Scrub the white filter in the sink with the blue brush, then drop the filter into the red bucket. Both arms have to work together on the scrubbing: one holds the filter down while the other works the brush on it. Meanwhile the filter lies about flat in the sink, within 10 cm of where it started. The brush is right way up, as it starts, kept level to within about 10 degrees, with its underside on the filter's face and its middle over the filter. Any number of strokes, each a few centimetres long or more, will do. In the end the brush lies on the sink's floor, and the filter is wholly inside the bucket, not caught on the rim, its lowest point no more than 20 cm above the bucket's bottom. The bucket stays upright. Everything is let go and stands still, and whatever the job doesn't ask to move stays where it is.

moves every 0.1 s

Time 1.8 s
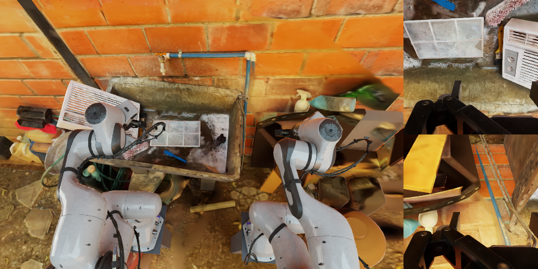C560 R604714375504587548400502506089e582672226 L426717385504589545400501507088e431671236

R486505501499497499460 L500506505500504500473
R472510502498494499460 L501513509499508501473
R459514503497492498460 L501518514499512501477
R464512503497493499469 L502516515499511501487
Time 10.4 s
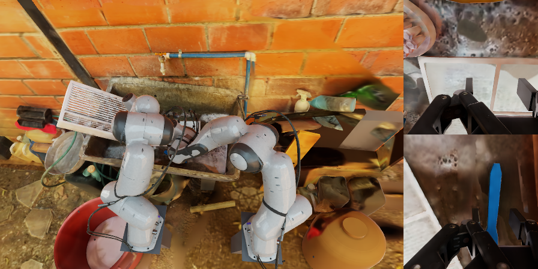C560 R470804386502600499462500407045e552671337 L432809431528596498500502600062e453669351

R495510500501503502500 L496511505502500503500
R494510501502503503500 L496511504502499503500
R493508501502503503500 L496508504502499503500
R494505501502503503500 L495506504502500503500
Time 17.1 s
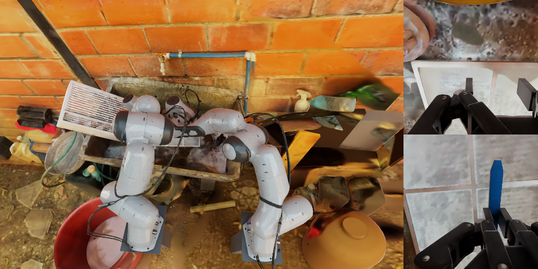C560 R468806426500600501492501400017e550693352 L432810432528596499500501600062e453670352

R496503503 L496505500
R497503502 L496505500
R498503501 L496505500
R499503500 L496505499
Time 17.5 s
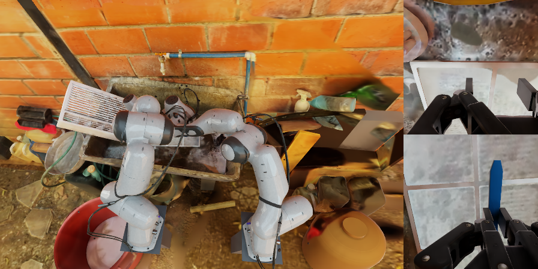C560 R467806427501600501493501400016e549694352 L432810432527596500500500600062e453670352

R500503500 L496505499
R500503499 L496505499
R500503499 L496505499
R509503499 L496505499
R518502500 L496505499
R532502501 L496505499
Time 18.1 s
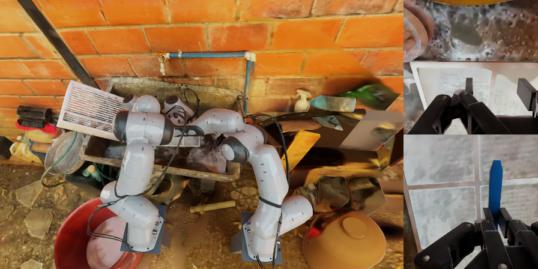C560 R467806427500600501493501400017e549694352 L432810432527596500500500600062e453670352

R547502502 L496505499
R552499500 L496505499
R552501496 L496505499
R531502492 L496505499
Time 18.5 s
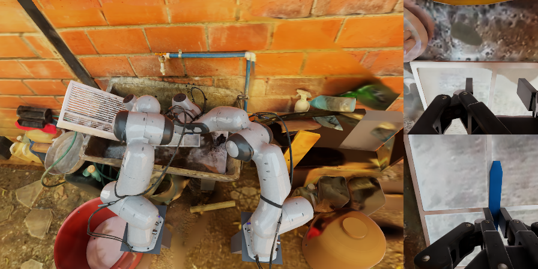C560 R477807431500600501493501400017e553692353 L432810432527596500500500600062e453670352

R509502489 L496505499
R485500488 L496505499
R469499489 L496505499
R471499490 L496505499
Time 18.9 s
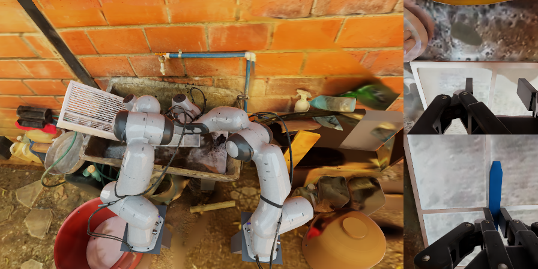C560 R474807430500600501495501400017e553692353 L432810432527596500500500600062e453670352

R470501494 L496505499
R473501499 L496505499
R491501501499503500490 L496505499
R507501502499503501490 L496505499
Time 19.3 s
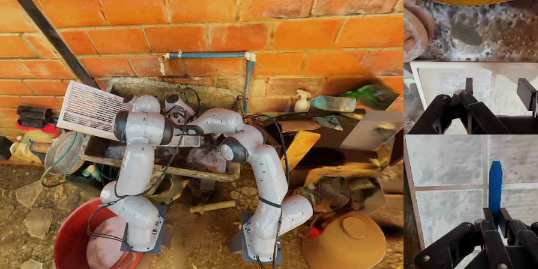C560 R468807429501600501496501400017e549696353 L432810432527596500500500600062e453670352

R526500502499503501490 L496505499
R541500503499503501490 L496505499
R539500500 L496505499
R540501497 L496505499
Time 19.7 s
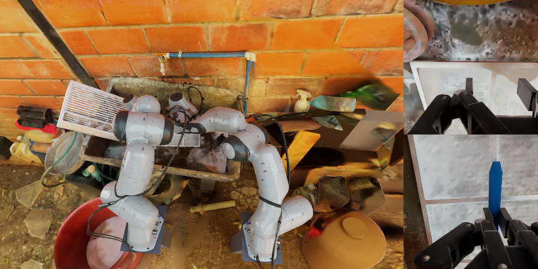C560 R472807432500600501494501400017e551695354 L432810432527596500500500600062e453670352

R542501493e525471497 L496505499
R533500493 L496505499
R517500492 L496505499
R491498490 L496505499
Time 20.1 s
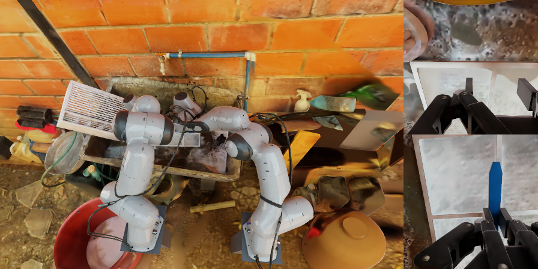C560 R477807434500600500493500400017e553694354 L432810432527596500500500600062e453670352

R472498490 L496505499
R473497491 L496505499
R472497495 L496505499
R474497499 L496505499
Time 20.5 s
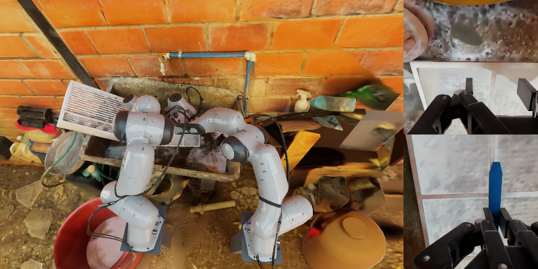C560 R470807431500600500496500400017e549696353 L432810432527596500500500600062e453670352

R491497502499503500490 L496505499
R507498503499504500490 L496505499
R521498504499504501490 L496505499
R529498503500503501490 L496505499
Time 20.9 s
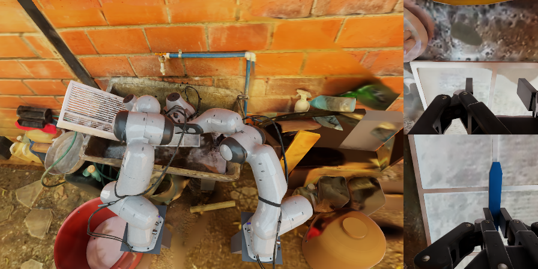C560 R469807433501600500495500400017e548698354 L432810432527596500500500600062e453670352

R532497501 L496505499
R531499497 L496505499
R526497494 L496505499
R524497492 L496505499
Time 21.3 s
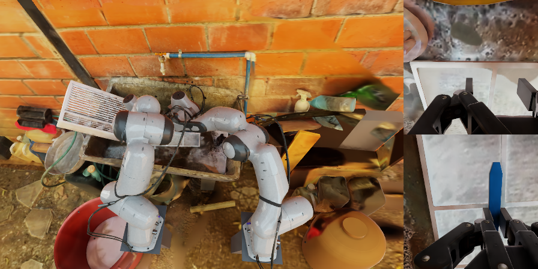C560 R475808435500600500494500400017e551697355 L432810432527596500500500600062e453670352

R522496491 L496505499
R522496490 L496505499
R522496490 L496505499
R522495491 L496505499
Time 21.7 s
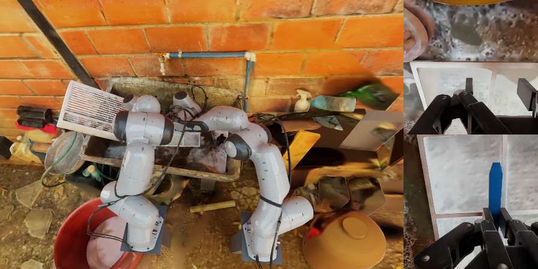C560 R478808435500600500494500400017e553695355 L432810432527596500500500600062e453670352

R521495491 L496505499
R518495491 L496505499
R515495490 L496505499
R512494490 L496505499
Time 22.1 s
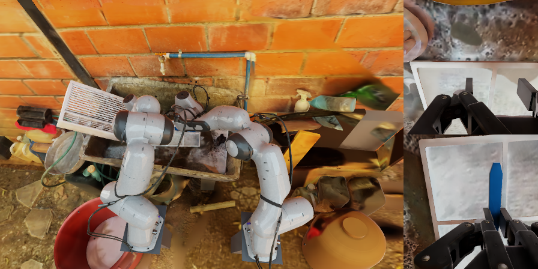C560 R480808435500600500494500400017e554694355 L432810432527596500500500600062e453670352

R511494490 L496505499
R500500500 L496505499
L496505499
L496505499
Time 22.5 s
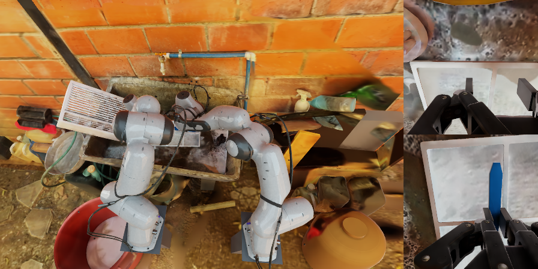C560 R480808436500600500493500400017e554694355 L432810432527596500500500600062e453670352

R499500498 L496505499
R499501498 L496505499
R499501498 L496505499
R499501498 L496505499
R499501497 L496505499
R499501497 L496505499
R499501497 L496505499
R500501497 L496505499
R500500498 L496505499
R500500498 L496505499
R500500498 L496505499
R500500498 L496505499
R500500498 L496505499
R501500498 L496505499
R501500498 L496505499
R501500498 L496505499
R501500498 L496505499
R509488501 L496505499
R517475503 L496505499
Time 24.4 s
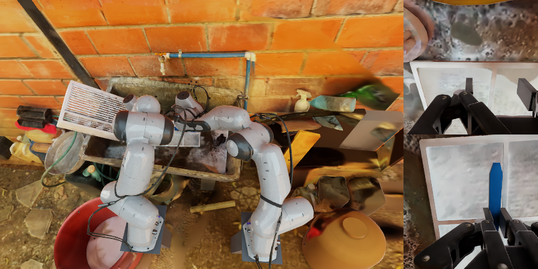C560 R480807436500600500494500400017e555693355 L432810432527596500500500600062e453670352

R525463506 L496505499
R536465509499503499490 L497491499
R545472510499506499490 L497478500
R551482509498508498490 L498464500
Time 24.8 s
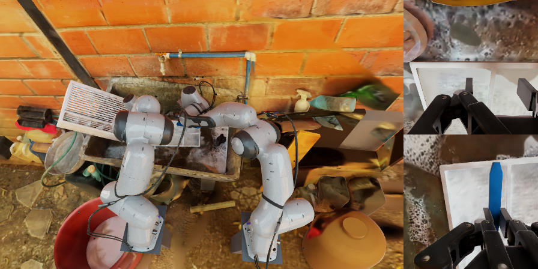C560 R489800440499600501490501401017e560688354 L432810433527596500500500600062e453669352

R538489504498506498490 L499465499
R538493505498507499490 L510464503499500503500
R538495506499507499490 L521467505497500504500
R544495510500509499490 L529468508495500506500
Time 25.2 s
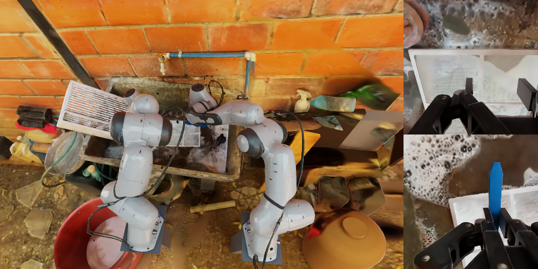C560 R501800441500600499483499401017e565685354 L434802436524597500500500600062e453666349

R535494509500507499490 L524474505495500505500
R536494511501508500490 L525479508495499506500
R538493511501508500490 L525483510494499507500
R543494513501509500490 L528484514493499509500
